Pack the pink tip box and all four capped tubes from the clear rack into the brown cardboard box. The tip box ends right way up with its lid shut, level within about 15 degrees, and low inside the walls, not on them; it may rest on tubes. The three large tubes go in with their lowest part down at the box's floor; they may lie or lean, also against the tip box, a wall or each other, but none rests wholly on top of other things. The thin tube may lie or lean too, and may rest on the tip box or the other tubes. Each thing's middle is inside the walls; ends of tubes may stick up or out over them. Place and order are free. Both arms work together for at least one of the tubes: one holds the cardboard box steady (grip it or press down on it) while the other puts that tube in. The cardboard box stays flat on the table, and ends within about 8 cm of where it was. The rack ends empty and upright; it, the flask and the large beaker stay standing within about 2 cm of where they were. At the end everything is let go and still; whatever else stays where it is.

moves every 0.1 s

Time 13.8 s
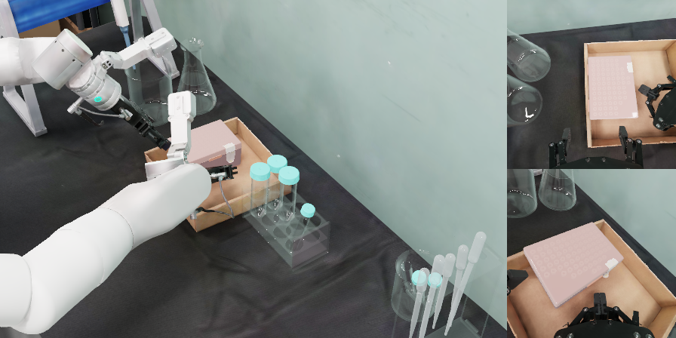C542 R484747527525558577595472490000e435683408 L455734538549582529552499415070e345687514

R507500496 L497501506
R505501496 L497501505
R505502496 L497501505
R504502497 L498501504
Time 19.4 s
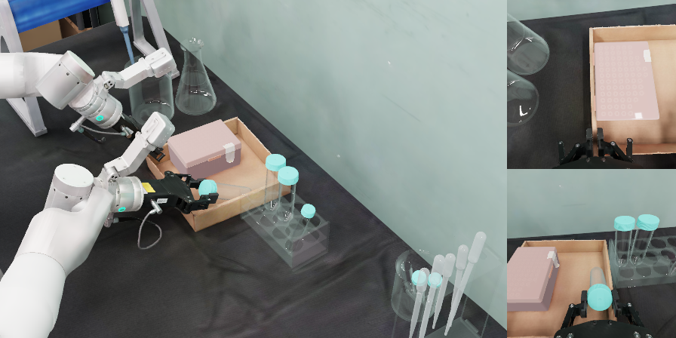C542 R480739505578541548552500415034e422702395 L454746540548582530553500415007e344687515

R494509496499500502504
R497504498
hold
hold
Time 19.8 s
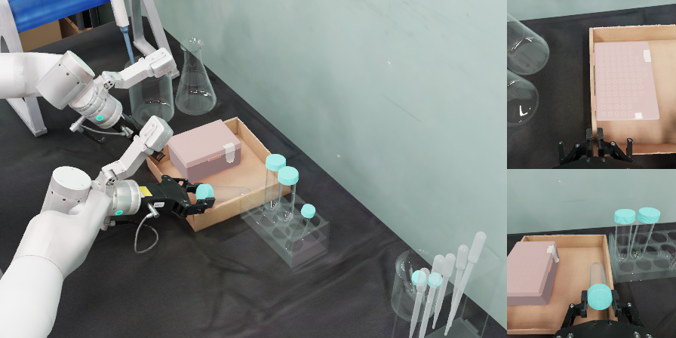C542 R479740504577542548552500415034e422703394 L454746540548582530553500415007e344687515

hold
R500501500500500500514
R500501500500500500514
R500500500500500500511
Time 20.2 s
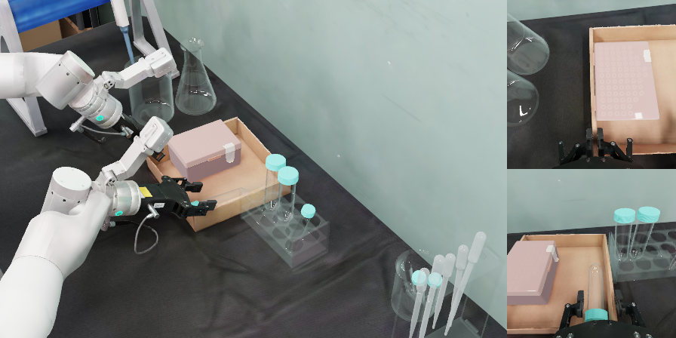C542 R479741504577543547552500415045e422703394 L454746540548582530553500415007e344687515

hold
hold
hold
hold
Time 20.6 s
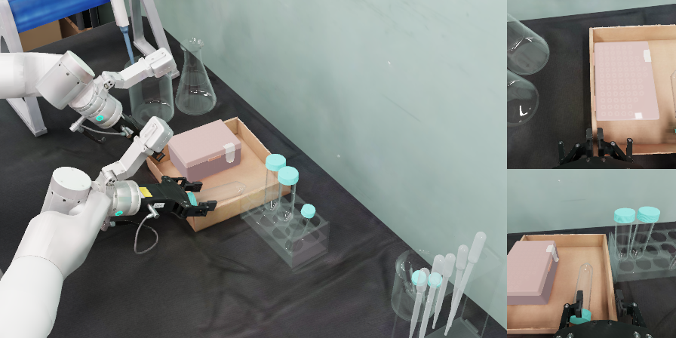C542 R479741504577543547552500415047e422703394 L454746540548582530553500415007e344687515

R499489499
R499477497
R505465495500497500500
R512459494500494500500
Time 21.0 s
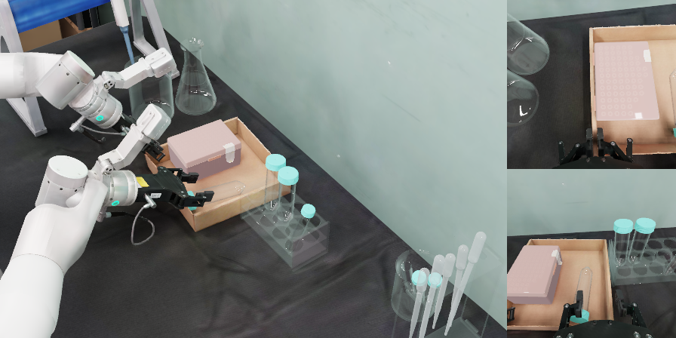C542 R478732503575544550556500417047e425701390 L454746540548582530553500415007e344687515

R524461492500486499500
R531468492500479500500
R541473485498478499500
R544473485498478499500
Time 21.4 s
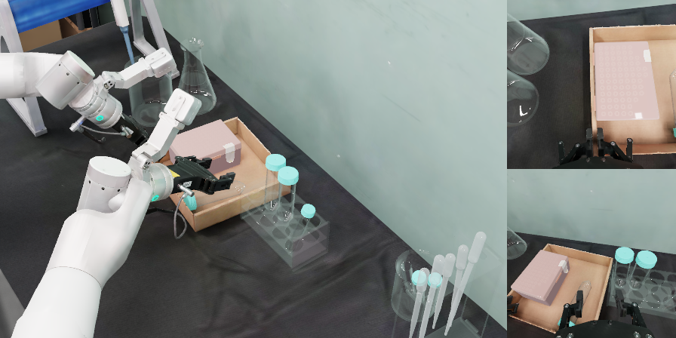C542 R487722501554546570579501439047e438693377 L454746540548582530553500415007e344687515

R545478485498478499500
R547484485498478499500
R548493484497478499500
R550497484498479499500
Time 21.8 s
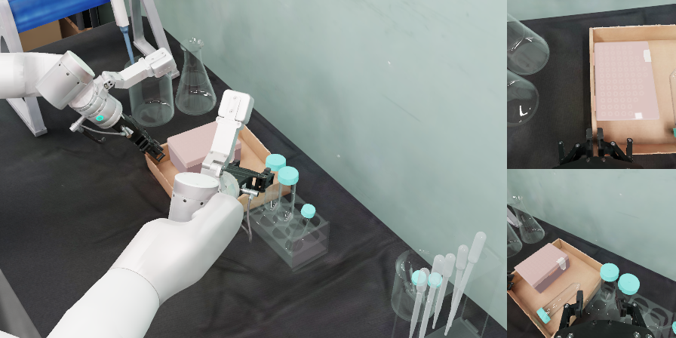C542 R501719497525548584596501470047e448679372 L454746540548582530553500415007e344687515

R545502490498482499500
R540505497498485499500
R522507511499491500500
R512509517
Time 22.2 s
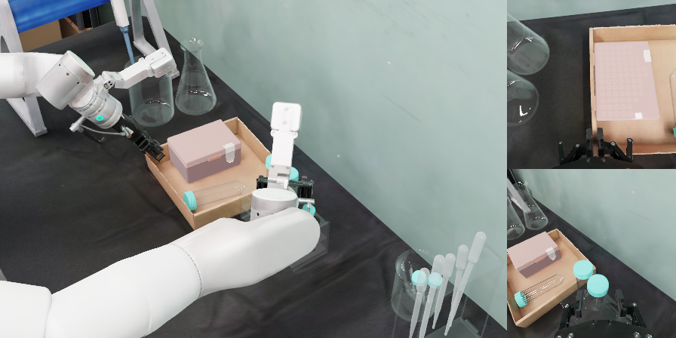C542 R514722496511550586599500488047e450671386 L454746540549582530553500415007e344687515

R501509519
R500509516
R500503510
R499500505
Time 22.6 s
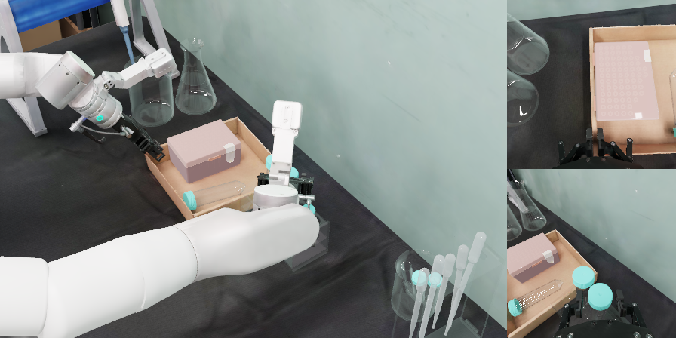C542 R514726500510550586599501488047e448671395 L454746540549582530553500415007e344687515

R500498502
hold
R500498502
R499498501
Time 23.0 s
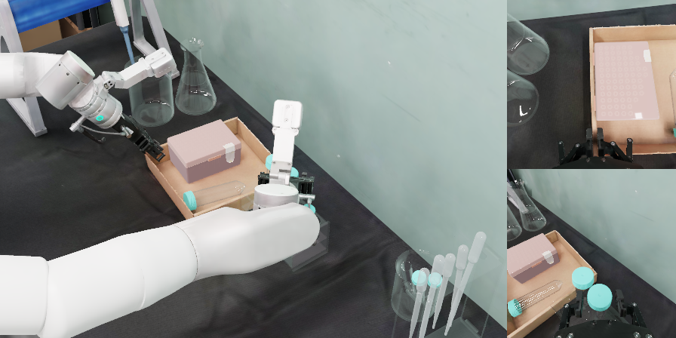C542 R514725501510550586599500488047e448671396 L454746540549582530553500415007e344687515

R500499501
hold
hold
hold
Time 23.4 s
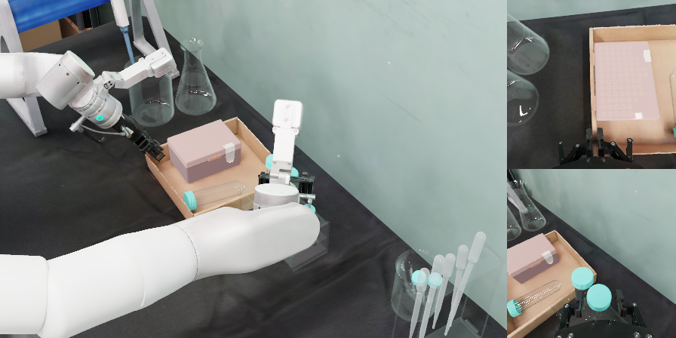C542 R514725501510550586599500488047e448671396 L454746540549582530553500415007e344687515

hold
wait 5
R501500499500500500480
R502500498500500500480
R501500499500501500486
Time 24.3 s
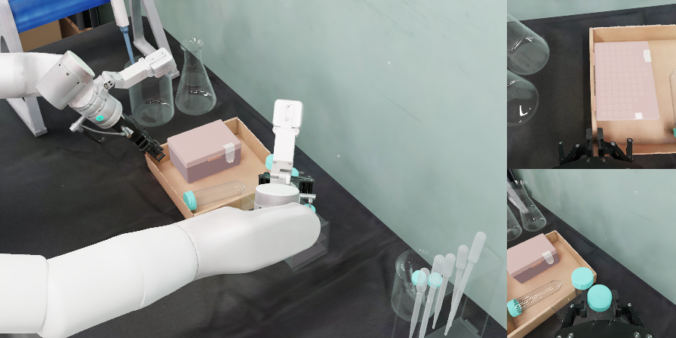C542 R514725500510550586599500488034e448670396 L454746540549582530553500415007e344687515

R500500500500500500493
R501492499500500500494
R502483498500501500494
R502464500
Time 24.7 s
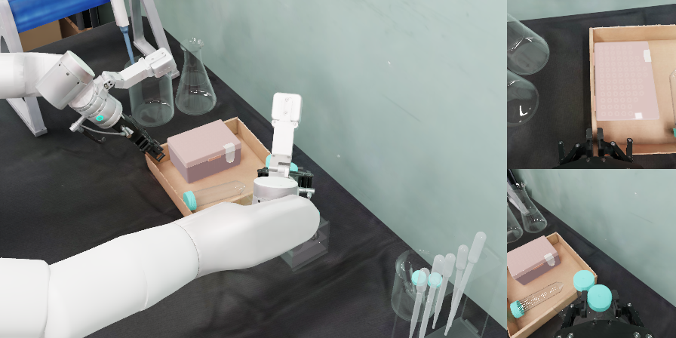C542 R514721501510551585599500488034e450669393 L454746540549582530553500415007e344687515

R503452499
R504449500
R504452500
R496471497501506499490
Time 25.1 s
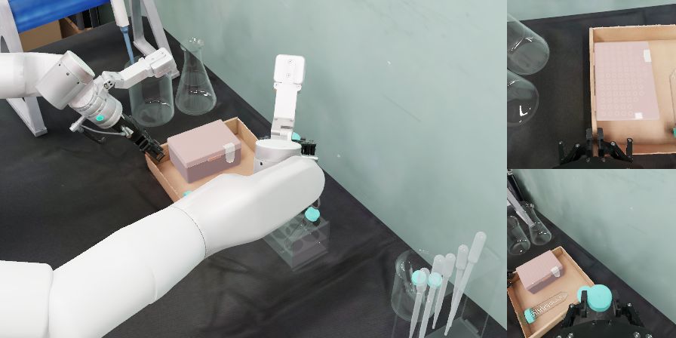C542 R514706501510551585599501488034e453665388 L454746540549582530553500415007e344687515

R488486493501512499490
R473500486500517500504
R467502483500522501500
R464502494501522501500
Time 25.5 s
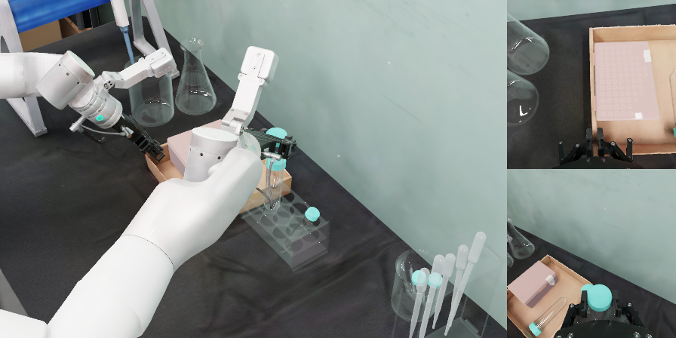C542 R509701497534550580592499461034e451673373 L454746540549582530553500415007e344687515

R467504506500522501500
R469504522501522502500e474539539
R470502533502521502500e469534556
R471505539505520499500
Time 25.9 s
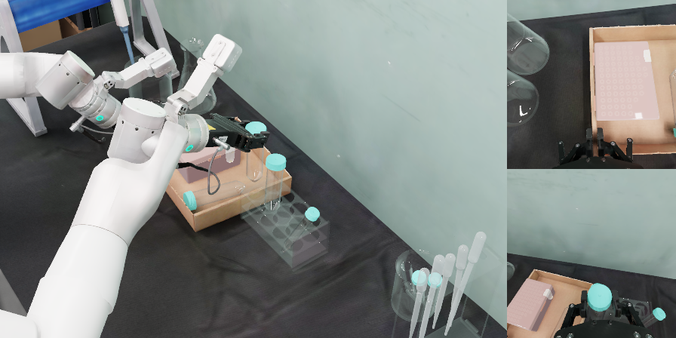C542 R500701503563548561570498429034e441687387 L454746540549582530553500415007e344687515

R472507543508518494500
R470522541509513490500
R469534539510509488500
R471548533509507488500
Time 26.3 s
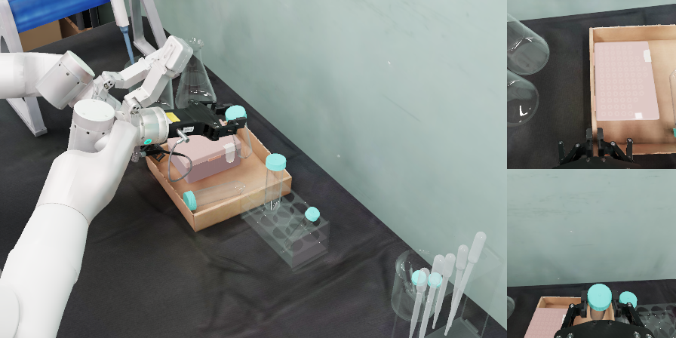C542 R491708518581526553555500416034e428693405 L454746540549582530553500415007e344687515

R472554531508505488500
R478553521504503492500
R484547511501501496500
R482533497497501503500e507489507
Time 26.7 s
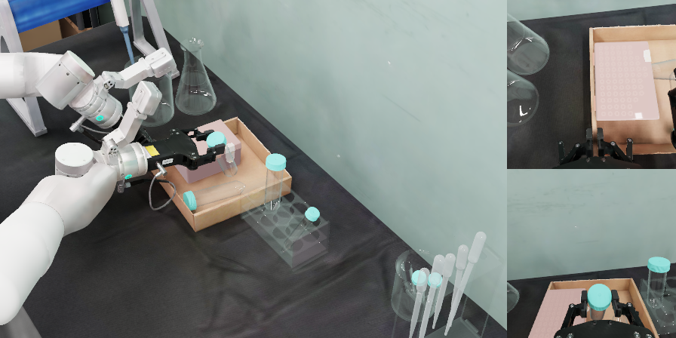C542 R482728525585517551551502414034e418692416 L454746540549582530553500415007e344687515

R481514489493500504500
R477519485493499509490
R476525483494500511490
R479528484494500511490
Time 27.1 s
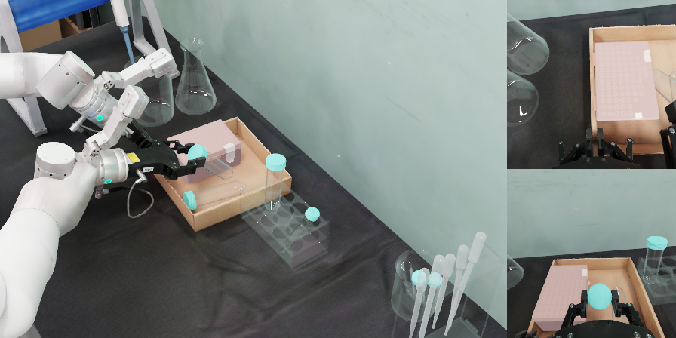C542 R473733521582530549552500414034e421693411 L454746540549582530553500415007e344687515

R482528485493500511504
R489522488494501509500
R493516491496501506490
R498509495498500503504
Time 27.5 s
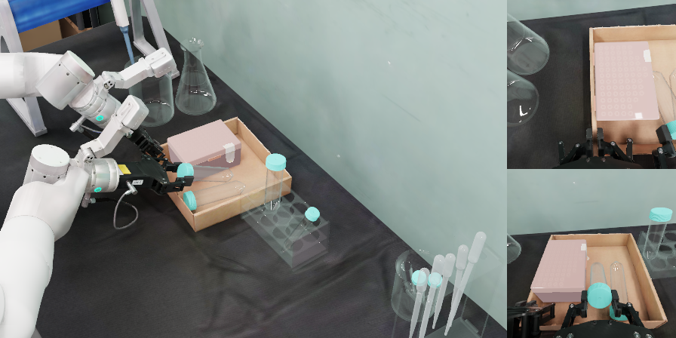C542 R469741517578541547552500414034e421695409 L454746540549582530553500415007e344687515

R500505496
R501503497
R501503497
R501503498
R501503498
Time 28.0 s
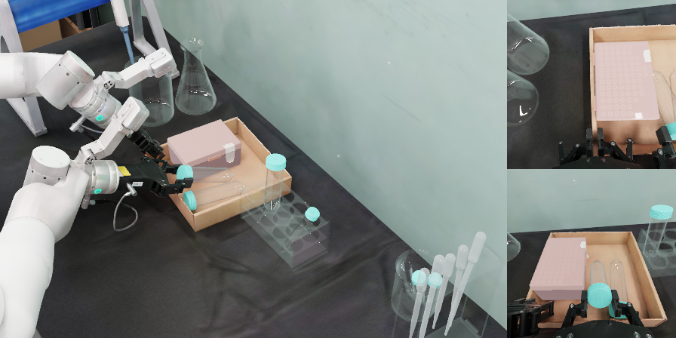C542 R469741517578542547552500415034e421696409 L454746540549582530553500415007e344687515

R501502498
R501501498
R500501499
hold
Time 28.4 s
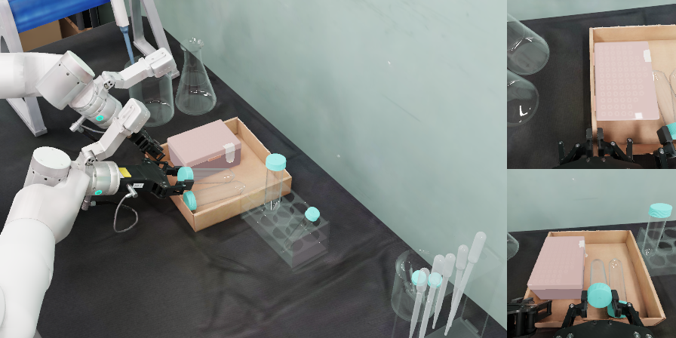C542 R469742517578542547552500414034e421696408 L454746540549582530553500415007e344687515

hold
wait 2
R500499500500500500517
R500499500500500500517
R500499501501500500513
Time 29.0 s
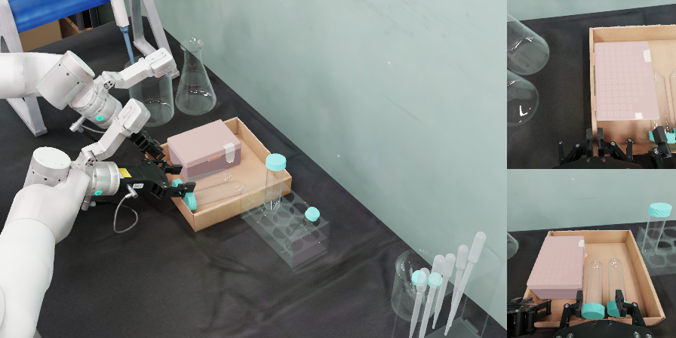C542 R469742516578542547552500414048e421696408 L454746540549582530553500415007e344687515

hold
hold
hold
hold
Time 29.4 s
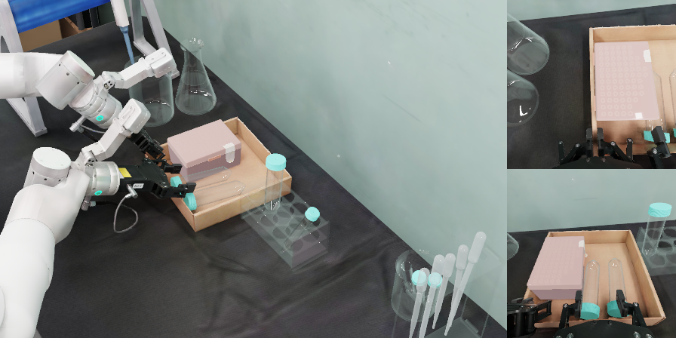C542 R469742516578542547552500414050e421696408 L454746540549582530553500415007e344687515

R499489499
R499479497
R505466495499500501500
R511458494498500502500
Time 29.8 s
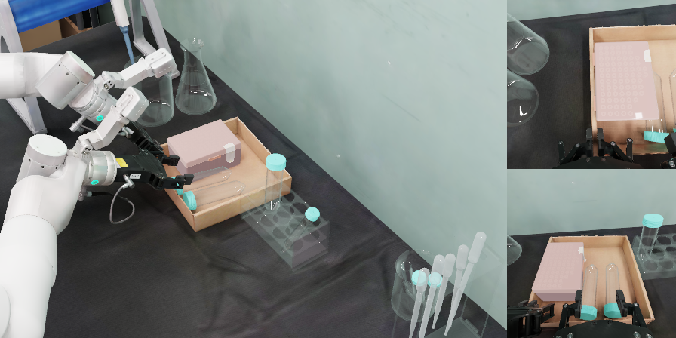C542 R469733515577545546552499414050e425694406 L454746540549582530553500415007e344687515

R527454493495499506500
R539457491492498510500
R553459489492499510500
R555464489492499510500
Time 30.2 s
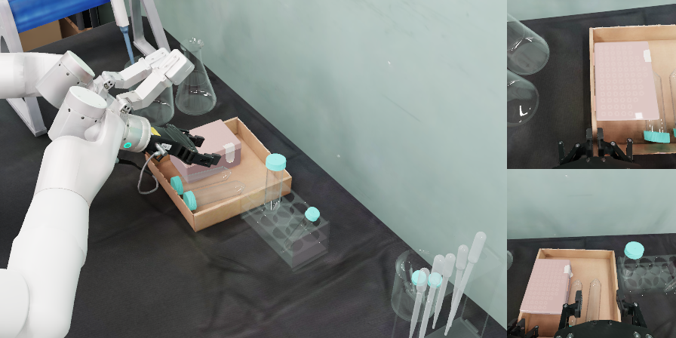C542 R480721512568559543555497416050e433687404 L454746540549582530553500415007e344687515

R558480487491499510500
R561491487490500510500
R552503489492501507500
R540505496495501505500
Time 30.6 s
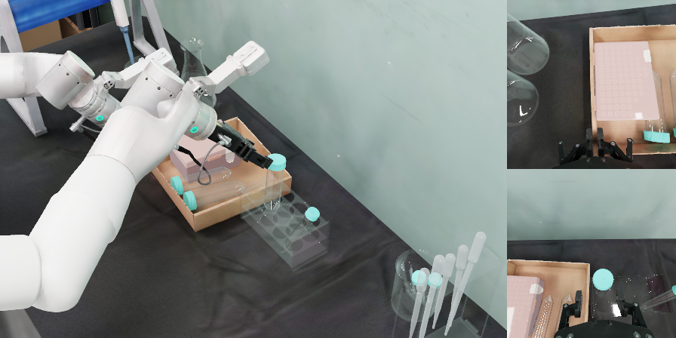C542 R503720507557574535557495418050e440674409 L454746540549582530553500415007e344687515

R523512503497500502500
R516513505
R508513506
R507511505
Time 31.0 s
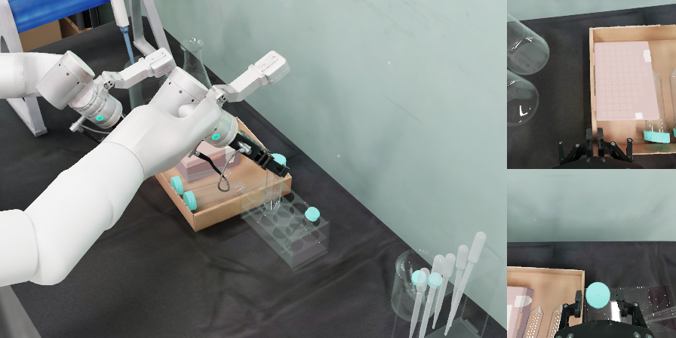C542 R509725508556576533557494418050e438669415 L454746540549582530553500415007e344687515

R504505503
R501500502
R500497501
R500498501
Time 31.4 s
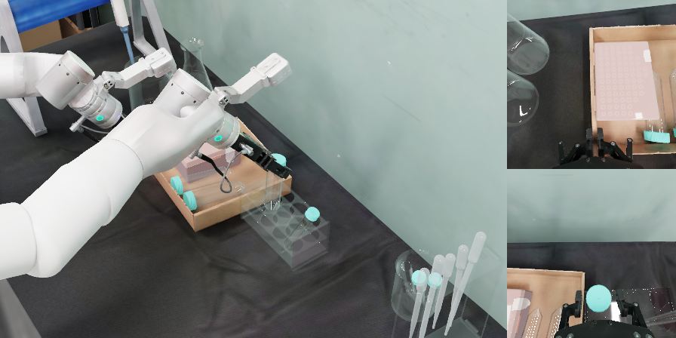C542 R510726509557575533557494418050e437668417 L454746540549582530553500415007e344687515

hold
hold
hold
hold
R500499501500500500477
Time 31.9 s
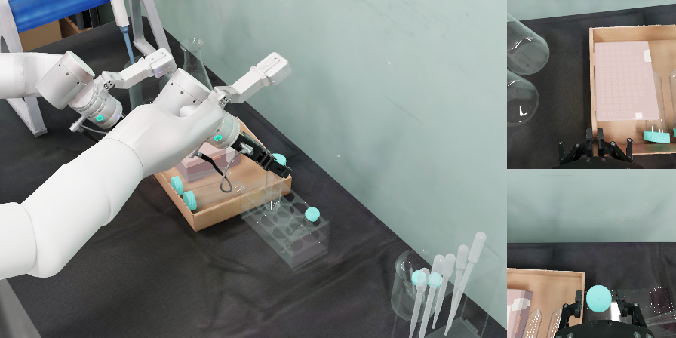C542 R510726509557575533557493418046e437668417 L454746540549582530553500415007e344687515

R500499502500500500477
R500499502500499500485
R500500501500499500494
R501491501500500500494
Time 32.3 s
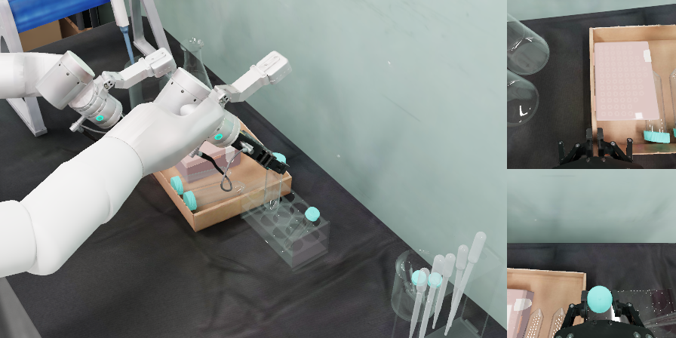C542 R510726510556575534557494418034e437668417 L454746540549582530553500415007e344687515

R502482501500500500494
R504465505501500500504
R506454506
R507450508
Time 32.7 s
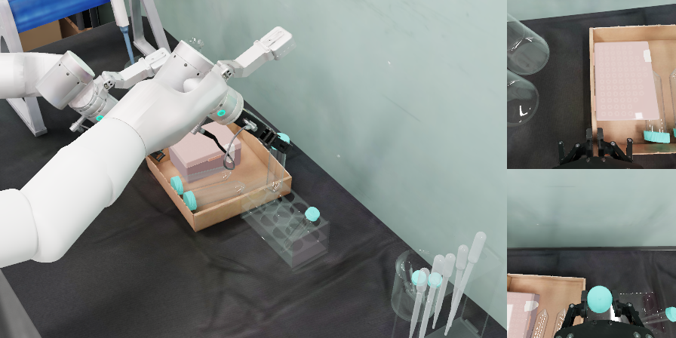C542 R511713511556576533557493418034e439663418 L454746540549582530553500415007e344687515

R505454508
R494473507505501495500
R485490507509502490500
R472509506513502488500
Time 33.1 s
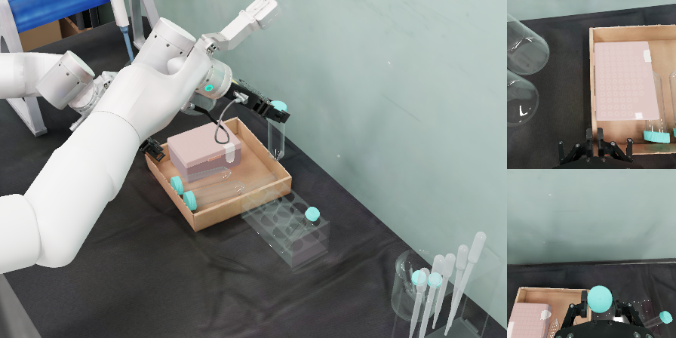C542 R509701514565565539554495416034e440665415 L454746540549582530553500415007e344687515

R468513504515504485500
R469528503514502483500
R474542502513500483500e489538481
R484559497510500484500e484533488
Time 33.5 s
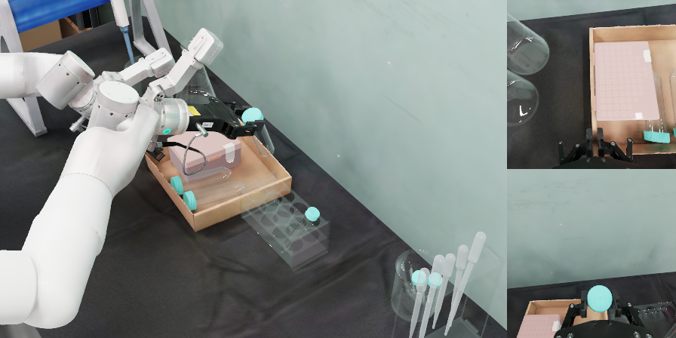C542 R500709516580536548551501414034e437681406 L454746540549582530553500415007e344687515

R491566495509500484500
R490560493503500493500
R486550492497500501500
R482530491496500505500
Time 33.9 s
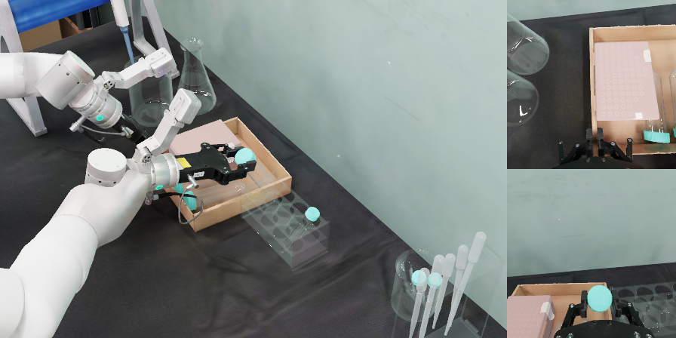C542 R497728514583526549551500414034e431689406 L454746540549582530553500415007e344687515

R476526487495500508500
R476525485495500509490
R479526485495500509490
R485522488496500507504
